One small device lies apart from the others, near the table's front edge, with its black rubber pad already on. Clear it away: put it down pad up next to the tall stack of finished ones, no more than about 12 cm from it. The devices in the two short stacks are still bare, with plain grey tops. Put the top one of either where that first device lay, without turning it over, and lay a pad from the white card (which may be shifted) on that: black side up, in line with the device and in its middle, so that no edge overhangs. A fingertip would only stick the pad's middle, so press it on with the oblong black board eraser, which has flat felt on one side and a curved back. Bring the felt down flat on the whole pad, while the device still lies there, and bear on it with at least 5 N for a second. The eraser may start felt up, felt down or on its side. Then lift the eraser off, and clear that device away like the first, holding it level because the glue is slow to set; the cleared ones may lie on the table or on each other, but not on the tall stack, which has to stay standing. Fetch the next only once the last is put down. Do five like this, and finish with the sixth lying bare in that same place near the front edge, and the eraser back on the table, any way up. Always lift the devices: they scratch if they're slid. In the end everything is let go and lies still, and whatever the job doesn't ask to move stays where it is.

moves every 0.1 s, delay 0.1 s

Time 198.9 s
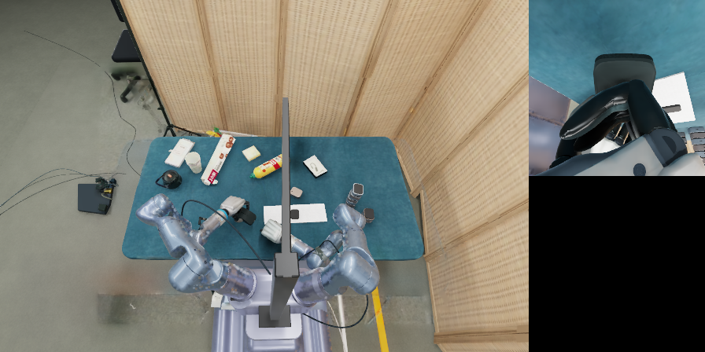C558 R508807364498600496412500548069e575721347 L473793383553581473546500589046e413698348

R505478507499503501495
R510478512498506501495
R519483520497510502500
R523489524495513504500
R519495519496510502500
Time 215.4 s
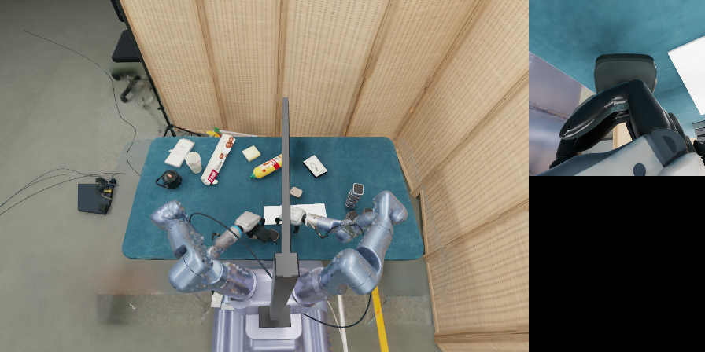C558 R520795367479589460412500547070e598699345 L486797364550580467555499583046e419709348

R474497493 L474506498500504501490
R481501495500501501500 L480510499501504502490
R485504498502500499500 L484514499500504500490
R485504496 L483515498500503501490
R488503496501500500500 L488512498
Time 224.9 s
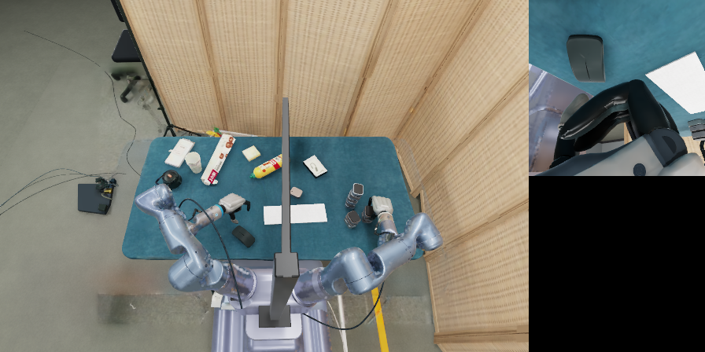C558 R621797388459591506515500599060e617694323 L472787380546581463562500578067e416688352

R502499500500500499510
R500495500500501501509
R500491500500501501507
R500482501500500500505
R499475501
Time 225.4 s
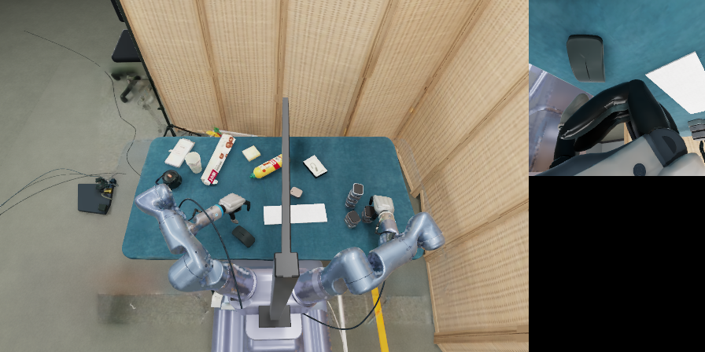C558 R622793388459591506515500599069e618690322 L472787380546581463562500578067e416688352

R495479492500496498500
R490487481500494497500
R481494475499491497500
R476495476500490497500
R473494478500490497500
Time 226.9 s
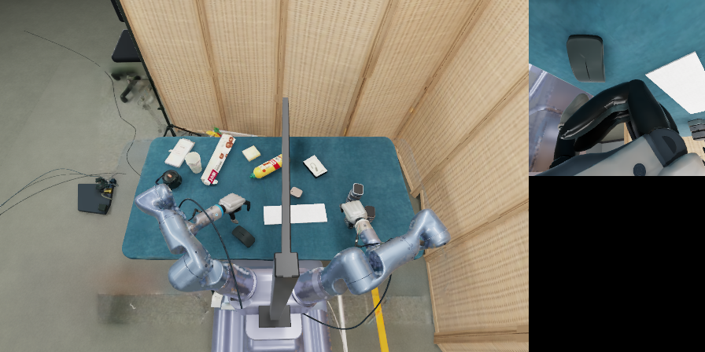C558 R588784374474596493475500597069e618686323 L472787380546581463562500578067e416688352

R461502507501489498500
R475501505500494499500
R476502507500494499500
R470504510501491497500
R462504512502489497500
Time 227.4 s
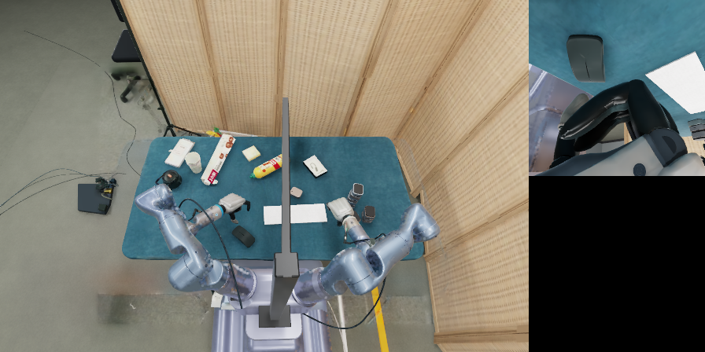C558 R572785379481598492459500591069e613690330 L472787380546581463562500578067e416688352

R477503507500494499500
R478503510500494499500
R474505515501491497500
R465505517502489498500
R478504510501493499500
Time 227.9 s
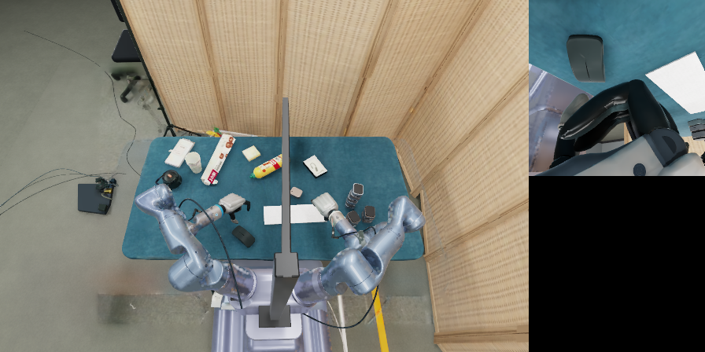C558 R558787385486599491446500584069e607693338 L472787380546581463562500578067e416688352

R480505512501493498500
R476507518502491497500
R469506521502489497500
R481504513501493498500
R483506515501493499500
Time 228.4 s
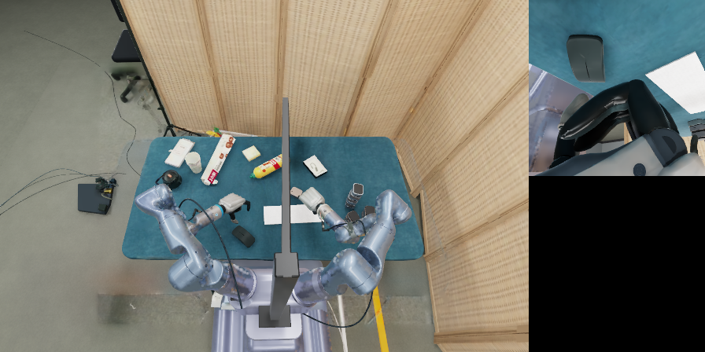C558 R548789392491599493436500577069e600695344 L472787380546581463562500578067e416688352

R480509522502491498500
R475509527503489497500
R484506516501493498500
R489507518501493498500
R489510526502490498500
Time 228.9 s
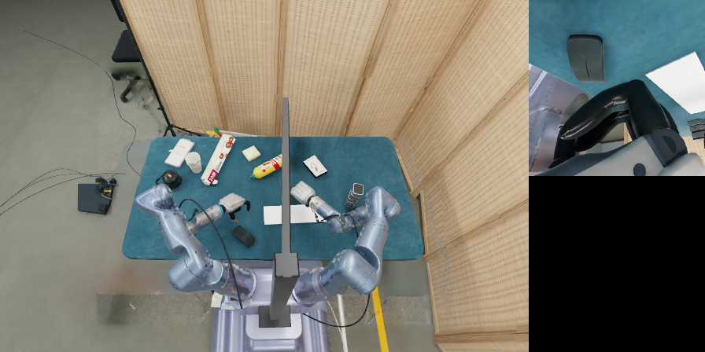C558 R540793404494600494426500567069e593698349 L472787380546581463562500578067e416688352

R489510530504489497500
R493508519503492497500
R496508515502494497500
R499508516501494498500
R501508515502494498500
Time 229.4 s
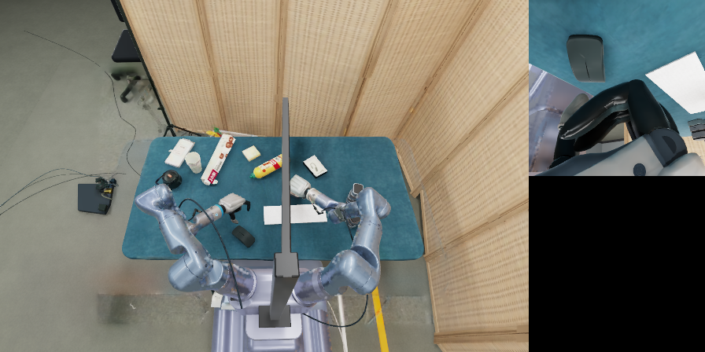C558 R537796414497600497419499558069e588701350 L472787380546581463562500578067e416688352

R502507512502494497500
R500506509501496498500
R499503507501497498500
R499504504501497499500
R500505504501497499500
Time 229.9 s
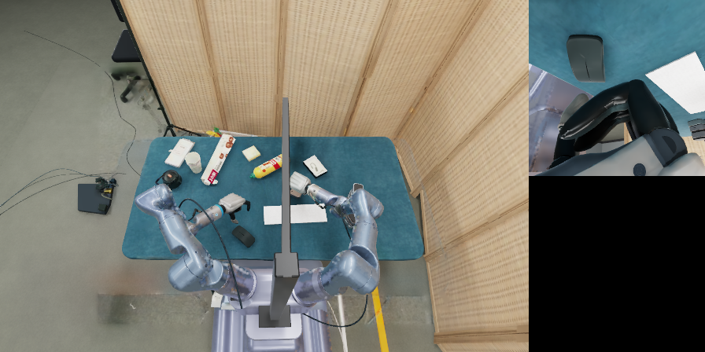C558 R538798420499600499415499553069e584705351 L472787380546581463562500578067e416688352

R501506504501497499500
R500504503
R500504501
R499505499
R499504499
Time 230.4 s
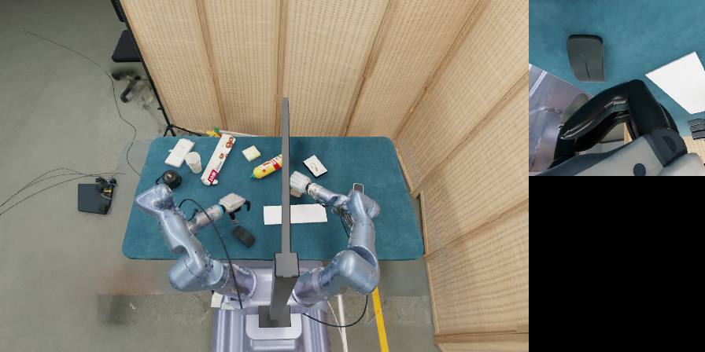C558 R538800422499600500414499550069e582708351 L472787380546581463562500578067e416688352

R499503499
hold
R499501498
R499501498
hold
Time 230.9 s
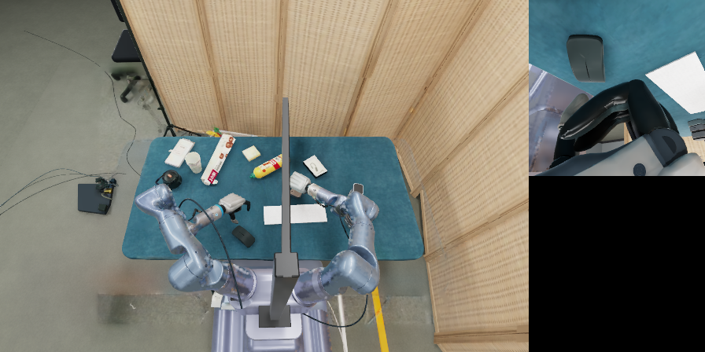C558 R538801422499600500414499550069e582709351 L472787380546581463562500578067e416688352

hold
hold
R501510500
R501519500
R500522498
R498519498
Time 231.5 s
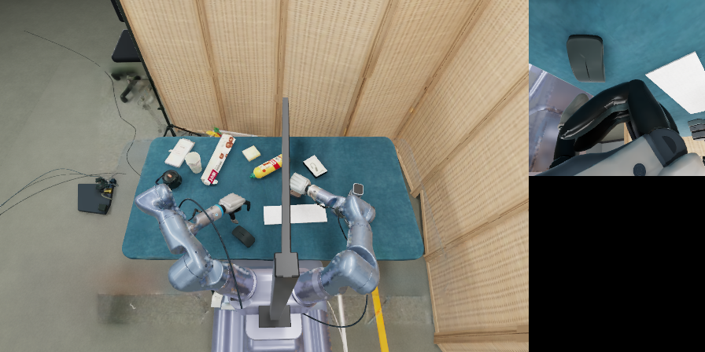C558 R538806422499600500414499551069e579714350 L472787380546581463562500578067e416688352

R499512498500499499493
R499508498500499499493
R499504499500499500483
R499502499500499500485
R500501499500500500484
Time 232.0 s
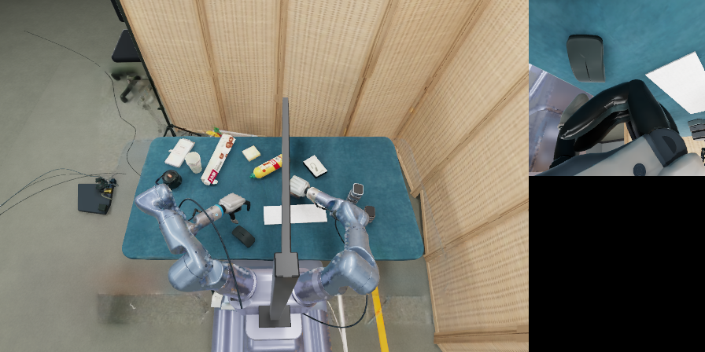C558 R538810422500600500413500550057e577718348 L472787380546581463562500578067e416688352

R500501499500500500486
R500497499500500500486
R500492499500500500486
R498483496
R495475494
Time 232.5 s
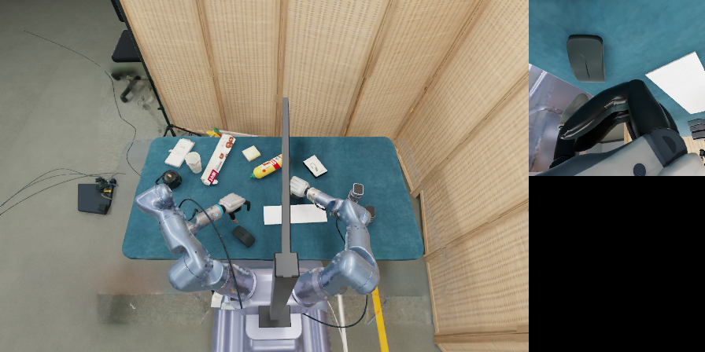C558 R538808421501600500413501549057e578716349 L472787380546581463562500578067e416688352

R489479483499500502490
R485486474499499502490
R483491469
R484493470499499501490
R484495470
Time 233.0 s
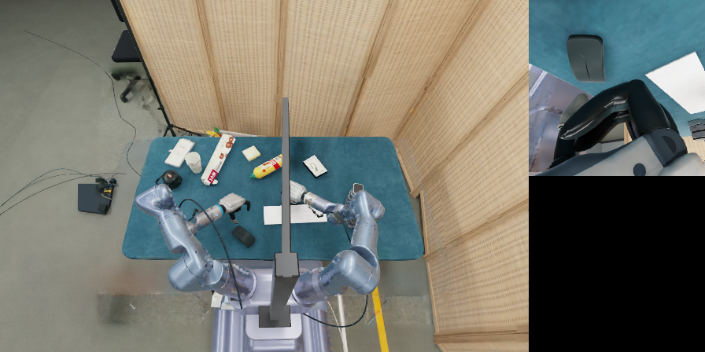C558 R532801409501600501411501546057e586706350 L472787380546581463562500578067e416688352

R483496469499499501490
R489497481
R490497482
R488497476501500501490
R482499467499498502490
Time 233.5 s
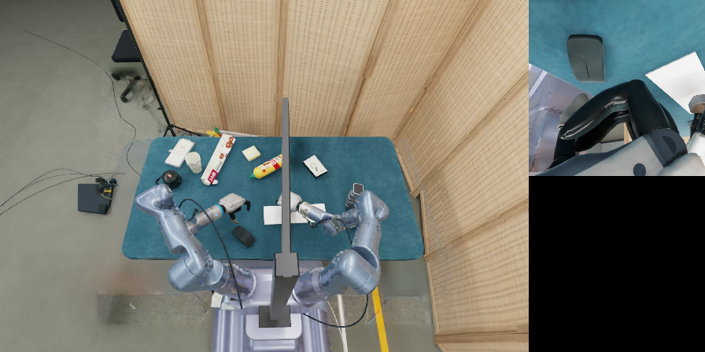C558 R525800395501600501410501544057e588706349 L472787380546581463562500578067e416688352

R488500480
R489501480
R486501474500499500490
R481503464
R489501479e501511495
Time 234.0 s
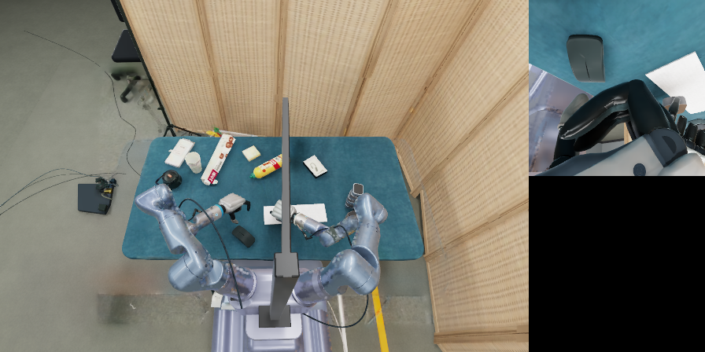C558 R517800381501600501409501541057e588709348 L472787380546581463562500578067e416688352

R489503480499500501490
R486504475500499501490
R481505467
R489503478
R492505484500499501490
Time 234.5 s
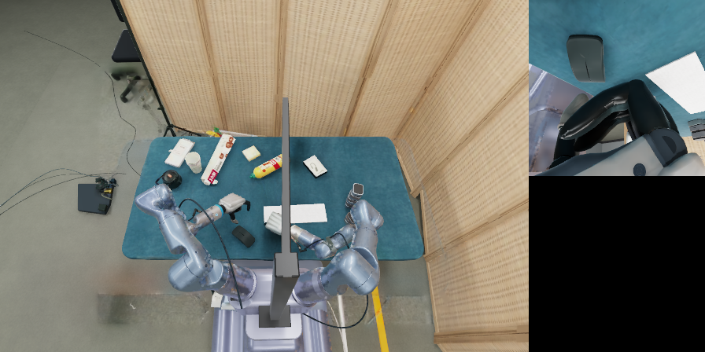C558 R511802369500600500408500540057e586716345 L472787380546581463562500578067e416688352

R493508486
R492508486
R493506489
R495505492
R497503495
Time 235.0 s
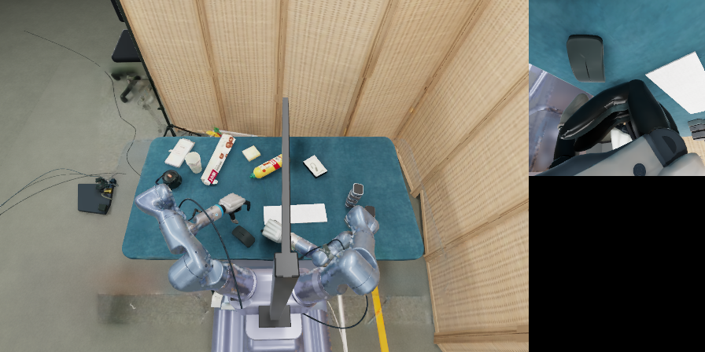C558 R509806364500600500408500539057e585721343 L472787380546581463562500578068e416688352

R499504498
R500506500500499500490
R500507499
R500505500
R499505499
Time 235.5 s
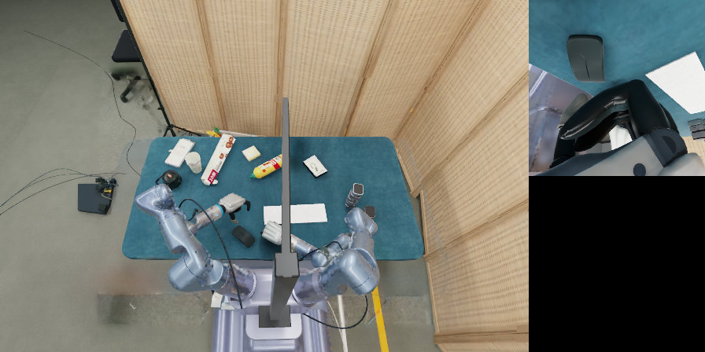C558 R508808363500600500408500538057e584723342 L472787380546581463562500578068e416688352

R499504499
R499503499
hold
hold
hold
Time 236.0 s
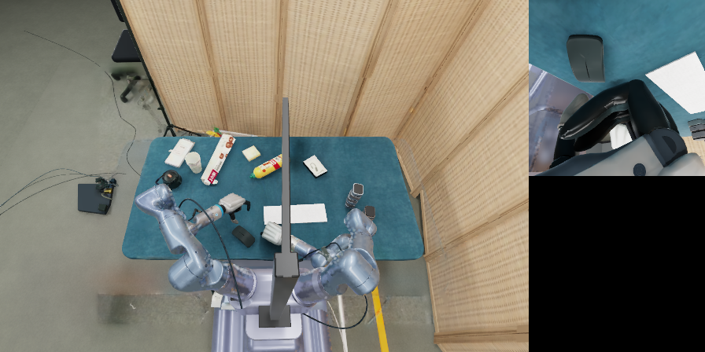C558 R508810363500600500408500538057e583724342 L472787380546581463562500578068e416688352

hold
R500500499500500500514
hold
R500500500500500500516
R500499500500500500510
R500495500500500500509
